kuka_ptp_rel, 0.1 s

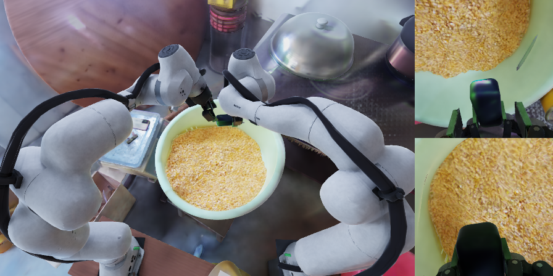R joints 10 6 21 -107 -2 112 117, 501 -80 712, 0 1 -100, -99 -13 0, 45. L joints 4 -1 -35 -111 -23 123 -115, 492 4 767, 4 -40 -91, 99 11 0, 65. Camera -92 -3 1528, 52 3 -85, 4 -100 -1

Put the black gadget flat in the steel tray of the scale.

R: PTP_REL {A1 0.10, A2 0.09, A3 0.02, A4 0.12, A5 -0.01, A6 -0.04, A7 0.19}
R: GRIP(5.2)
L: PTP_REL {A1 -0.06, A2 0.07, A3 -0.03, A4 0.14, A5 0.12, A6 -0.01, A7 -0.16}
L: GRIP(66.4)
